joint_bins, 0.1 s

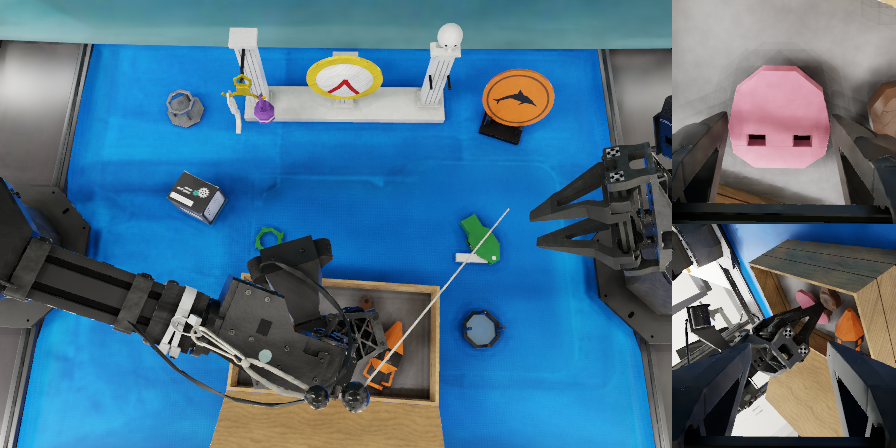R joints -9 -60 67 19 28 91, 6 -222 204, -1 85 -53, -39 -49 -78, 41. L joints -17 28 -5 7 72 -128, -113 28 64, 15 5 -99, 31 -95 0, 55. Camera -137 -2 687, 28 1 -96, 2 -100 -1

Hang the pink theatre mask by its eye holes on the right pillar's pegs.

133 133 130 119 117 115 254 129 123 123 127 136 130 52
